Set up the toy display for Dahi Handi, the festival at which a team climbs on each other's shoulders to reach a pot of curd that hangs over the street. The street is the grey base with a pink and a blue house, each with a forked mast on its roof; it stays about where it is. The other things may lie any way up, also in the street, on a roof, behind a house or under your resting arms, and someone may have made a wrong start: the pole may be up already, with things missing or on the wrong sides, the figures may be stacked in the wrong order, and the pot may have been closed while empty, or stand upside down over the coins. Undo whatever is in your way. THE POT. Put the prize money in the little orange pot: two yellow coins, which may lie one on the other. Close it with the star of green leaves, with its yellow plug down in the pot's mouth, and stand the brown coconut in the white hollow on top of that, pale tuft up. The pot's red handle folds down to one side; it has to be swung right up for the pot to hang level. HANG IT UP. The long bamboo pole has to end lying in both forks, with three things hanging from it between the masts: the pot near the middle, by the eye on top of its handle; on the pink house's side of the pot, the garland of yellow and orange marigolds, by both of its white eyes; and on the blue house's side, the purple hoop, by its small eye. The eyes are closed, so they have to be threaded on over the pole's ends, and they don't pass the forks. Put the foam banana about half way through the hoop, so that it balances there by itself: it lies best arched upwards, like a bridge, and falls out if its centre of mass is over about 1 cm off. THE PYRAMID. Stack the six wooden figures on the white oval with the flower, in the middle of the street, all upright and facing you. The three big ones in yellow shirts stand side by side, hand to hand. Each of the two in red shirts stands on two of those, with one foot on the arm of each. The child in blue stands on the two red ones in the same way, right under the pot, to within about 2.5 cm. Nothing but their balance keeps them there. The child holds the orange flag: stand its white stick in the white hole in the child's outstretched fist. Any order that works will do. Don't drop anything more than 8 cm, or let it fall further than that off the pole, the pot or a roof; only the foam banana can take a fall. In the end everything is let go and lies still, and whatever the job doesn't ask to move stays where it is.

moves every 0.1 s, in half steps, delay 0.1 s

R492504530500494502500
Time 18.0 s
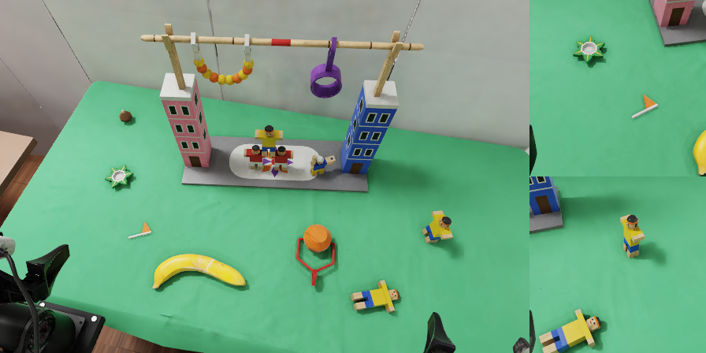C559 R563623268524557579595503469100 L409626298517557580598499481100

R486508558501488506500
R483510578501484506500
R482510586504482507495
R481510588506482507495
R481510590506482507500
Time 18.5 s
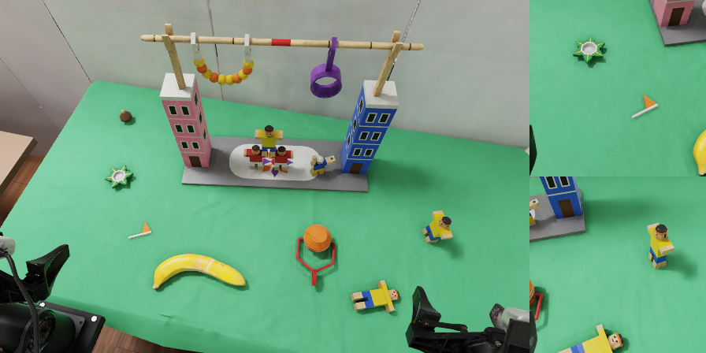C559 R560625281513558581597508479096 L409626298517557580598499481100

R487506569505486503500
R485506569505486503500
R482512576505486503500
R478516585505484505500
R484510565505488503500
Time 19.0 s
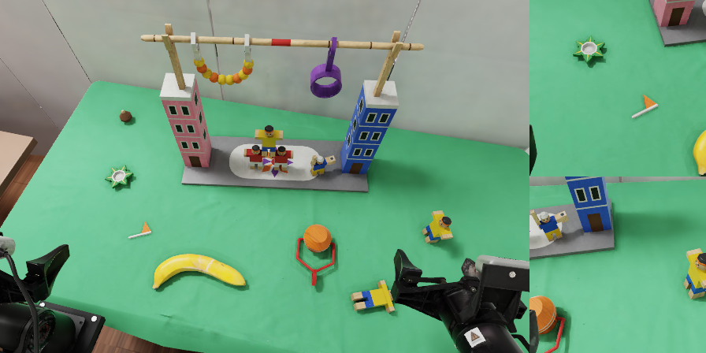C559 R556628297501557582599513489096 L409626298517557580598499481100

R480508564507490503494
R475512571506490501494
R469512581506490501500
R479506562506494499500
R475502561506496499500
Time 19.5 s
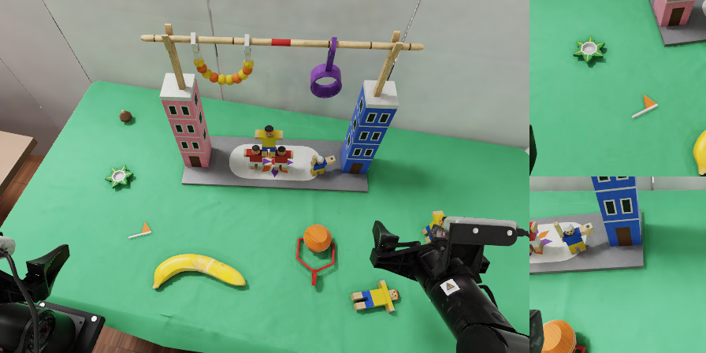C559 R550631310493556583599516497090 L409626298517557580598499481100

R466502569506494499500
R456504578506494499500
R468500560506498501500
R464502557506502499494
R456502561507502496494
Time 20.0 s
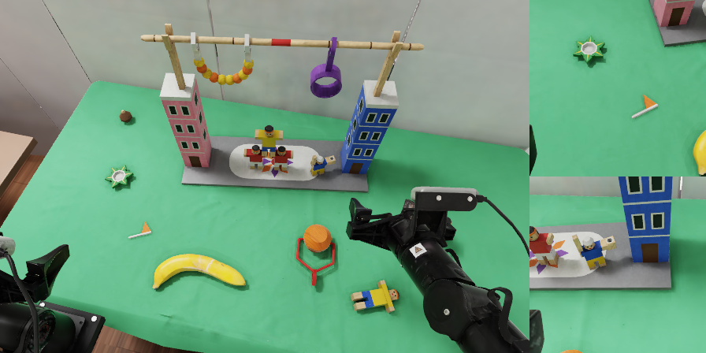C559 R542634321489555583599517502087 L409626298517557580598499481100

R450504569505502493500
R467502555505502493500
R462502551505502493500
R453506554505504493500
R442506560505504493500
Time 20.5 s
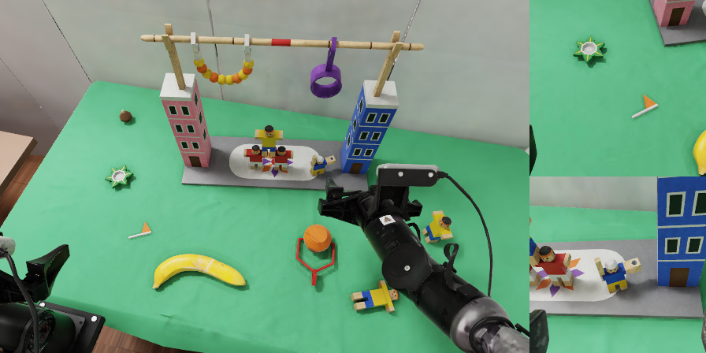C559 R531636332490554584599515502085 L409626298517557580598499481100

R459504546503504493500
R459504546503504493500
R449506548505504493500
R439508555505506493500
R454506541503506493500
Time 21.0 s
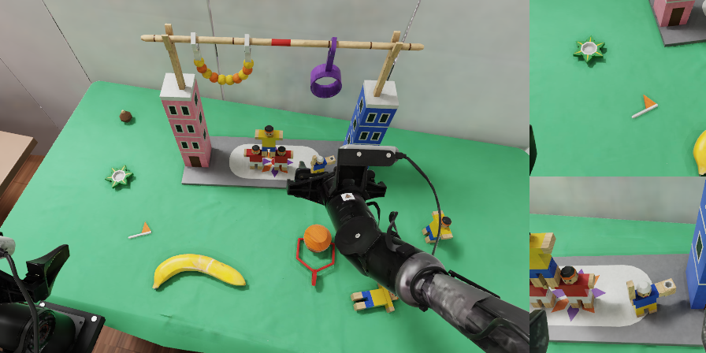C559 R520638342494553585599512500085 L409626298517557580598499481100

R453506539502506491500
R448508542504506491500
R439508547504506491500
R453506537503506493500
R460504532503504493500
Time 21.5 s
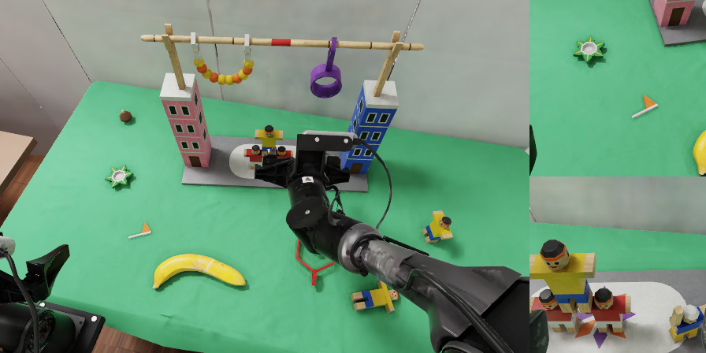C559 R508640351499552585600509496085 L409626298517557580598499481100

R465506528503504493500
R467506526503504493500
R472504521503504493500
R477502517503504493500
R483502514503502493500
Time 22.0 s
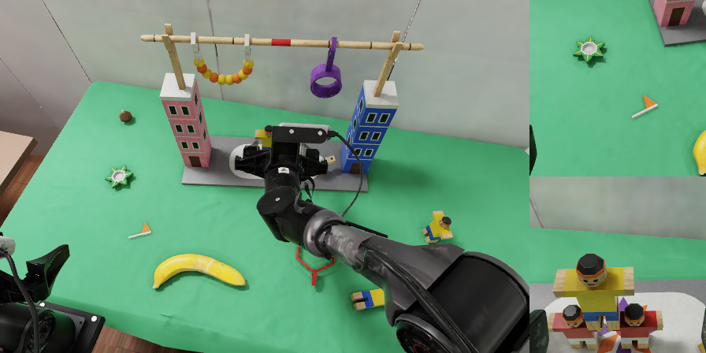C559 R501641355502551586600507494085 L409626298517557580598499481100

R485502514501502494500
R487502513
R486502511
R486502511503502495500
R490502508
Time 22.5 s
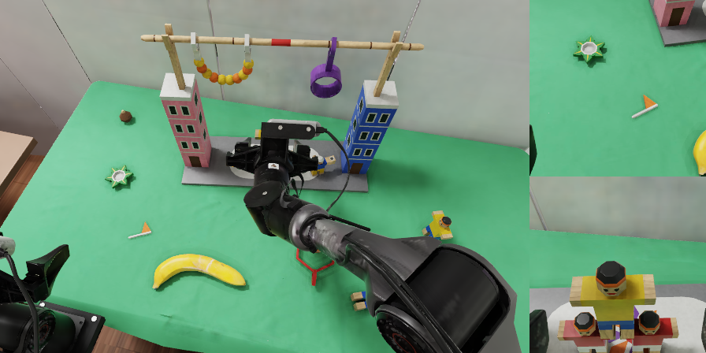C559 R498642358504551586600505493085 L409626298517557580598499481100

R495500505
R499498504
R501498504
hold
hold
hold
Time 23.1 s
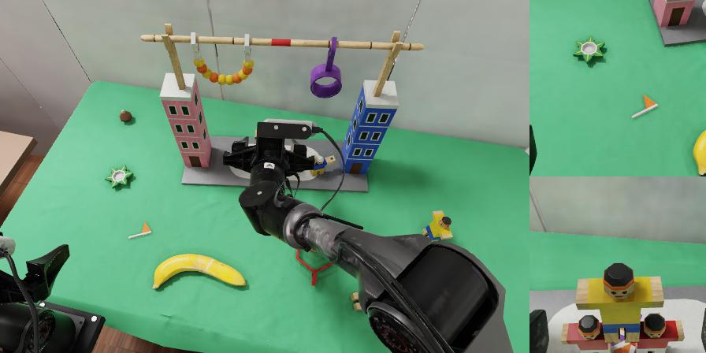C559 R497642358505551586600504492085 L409626298517557580598499481100

hold
hold
hold
R499506515
R498512527
R500516535
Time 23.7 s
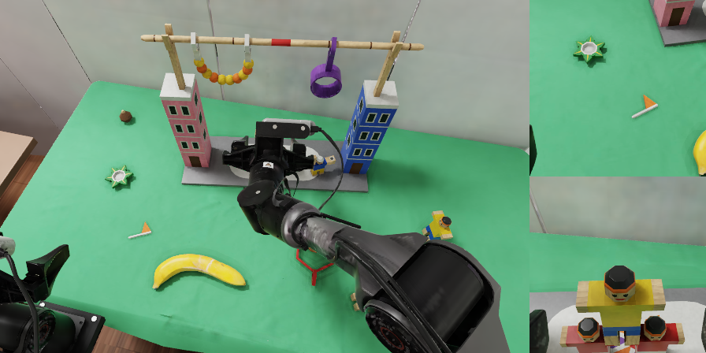C559 R496642360505550586600504492085 L409626298517557580598499481100

R502516534
R500514527
R499512523
R498512519
R498510519
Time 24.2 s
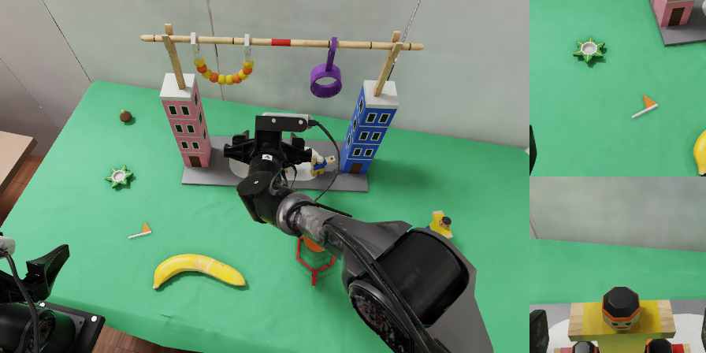C559 R497645365507550586600503491085 L409626298517557580598499481100

R499508513
R499510513
R499512515
R499512515
R500508508
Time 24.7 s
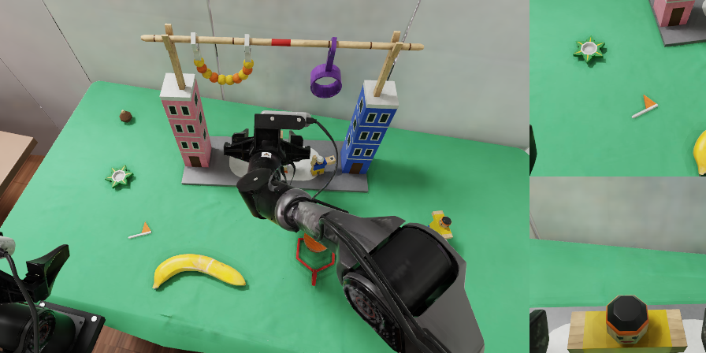C559 R497647368506550586600502492085 L409626298517557580598499481100

R499504504
hold
hold
hold
hold
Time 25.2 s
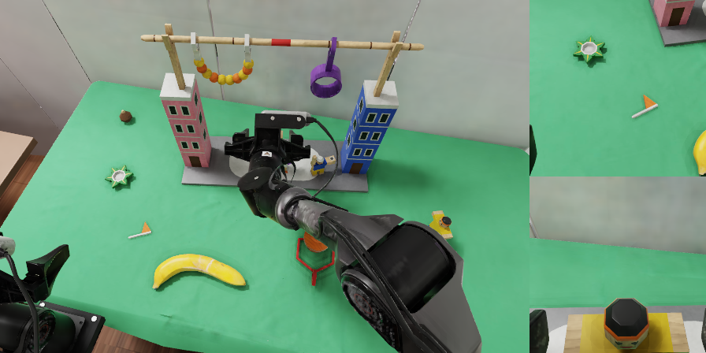C559 R497648368505550586600502492085 L409626298517557580598499481100

R500500502500500502460
R500498500500500500460
R500498500500500500460
R500500500500500500460
R500500500500500500460
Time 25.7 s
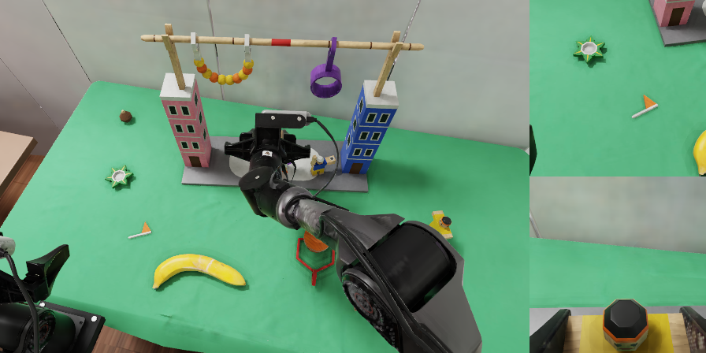C559 R497648368505550586600503493057 L409626298517557580598499481100

R500500500500500500460
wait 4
R500490500
R500482500
R500474500
R500466500
R502462500
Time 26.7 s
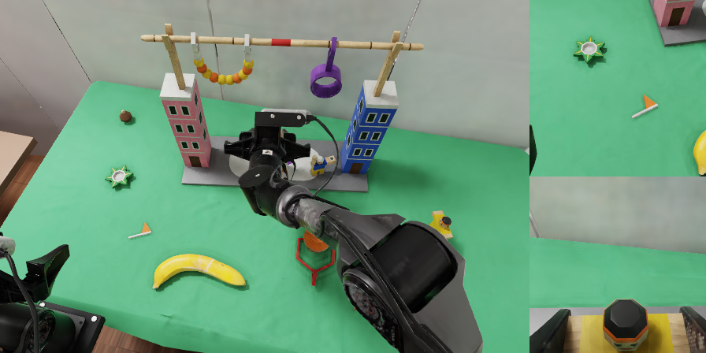C559 R497646368505551586600503492057 L409626298517557580598499481100

R502460500
R502462498
R502462498
R502460498
R502460498
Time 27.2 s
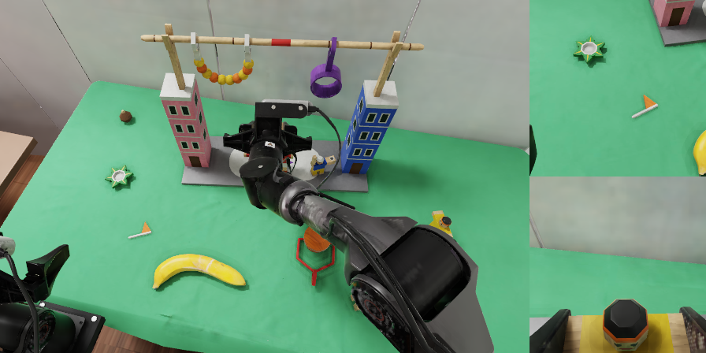C559 R497640368505551586600503492057 L409626298517557580598499481100

R489460488
R474458477502498500490
R454474461502496500490
R442492450
R436506445502496500490
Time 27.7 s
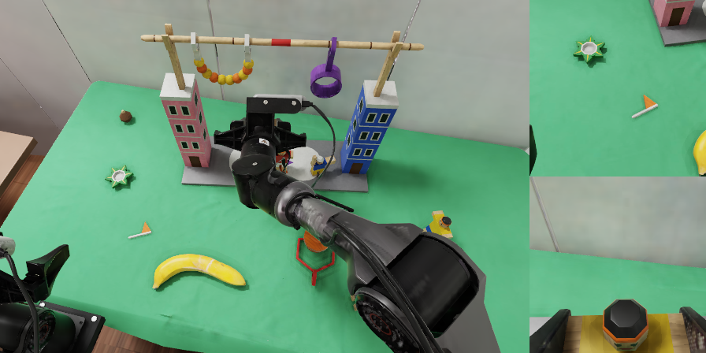C559 R490635364502550586600503495057 L409626298517557580598499481100

R438520444
R443534445500498500490
R445542447
R465532463
R465532463500500498490
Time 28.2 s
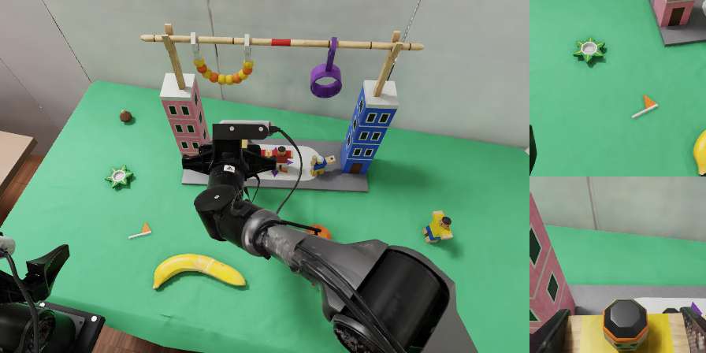C559 R477640354499550586600506498057 L409626298517557580598499481100

R462536459500498498490
R452542451
R465534463
R467536462501498496490
R463538461
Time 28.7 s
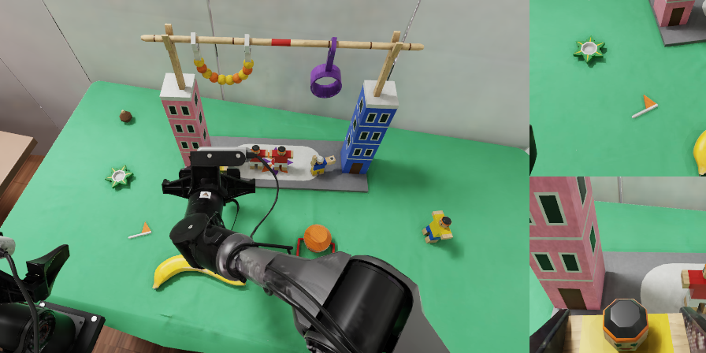C559 R468647346497551586600506500057 L409626298517557580598499481100

R461536462503498497490
R463542463
R469540472
R479532480504500499490
R490530490
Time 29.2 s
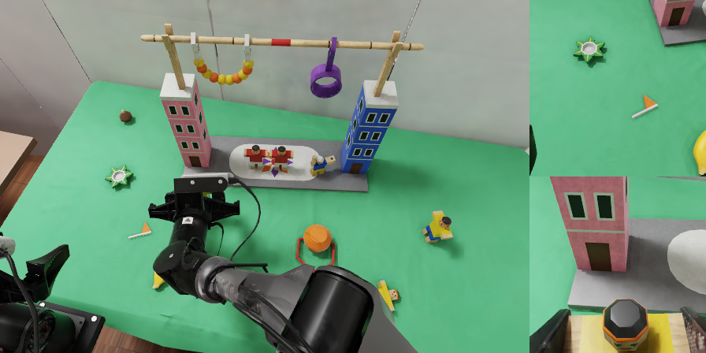C559 R460657339495552586600505503057 L409626298517557580598499481100

R497526497
R502520498
R503518497
R503516497
R506516499
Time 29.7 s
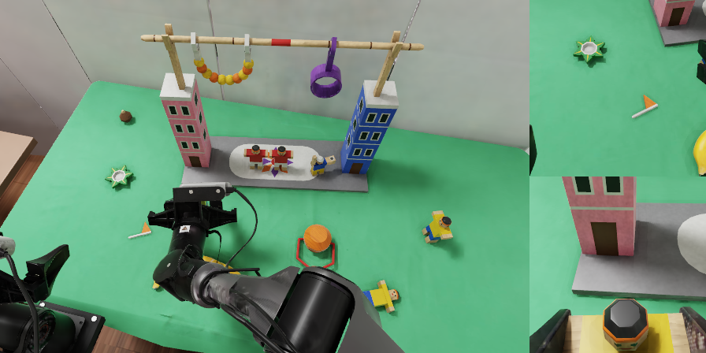C559 R459662339494551586600506503057 L409626298517557580598499481100

R506516499
R506516499
R506518499
R508514498
R508506498
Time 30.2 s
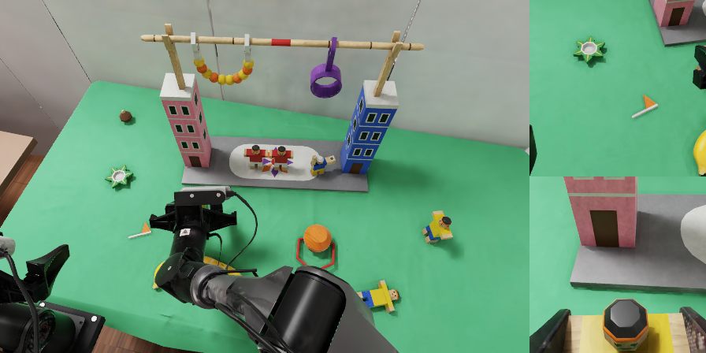C559 R459665339494551586600506503057 L409626298517557580598499481100

R508502498
R508502498
R508502498
R508502498
R508502498
R505500497
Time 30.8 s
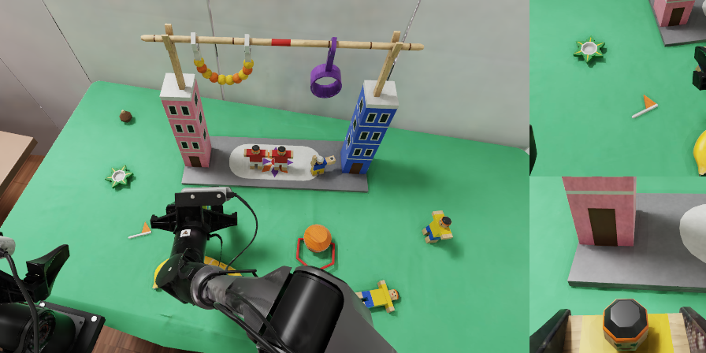C559 R460665339495550586600505502057 L409626298517557580598499481100

hold
hold
hold
hold
hold
R500502500500500500526
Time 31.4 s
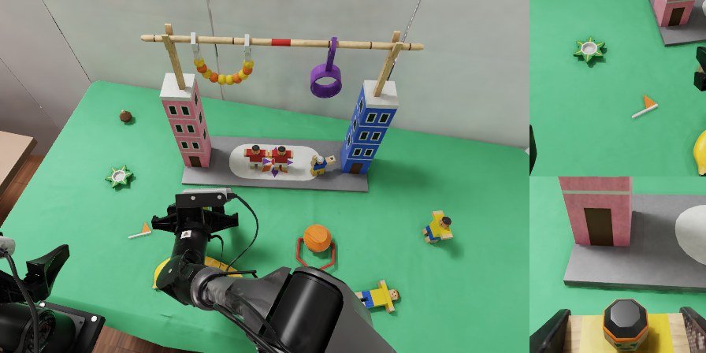C559 R460665339496550587600505502057 L409626298517557580598499481100

R500500500500500500526
R500500500500500500521
hold
hold
hold
